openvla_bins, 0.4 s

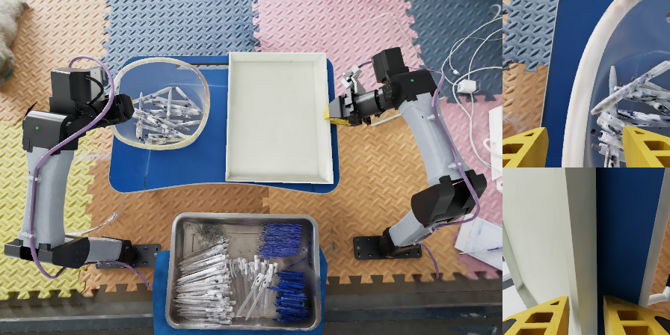R 207 -133 869, -74 20 65, 68 21 70, 19. L -335 -152 821, 9 -34 93, 98 -15 -15, 46. Camera 833, -3 -25 -97

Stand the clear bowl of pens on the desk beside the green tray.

135 127 120 128 128 128 50 126 127 118 128 128 128 137
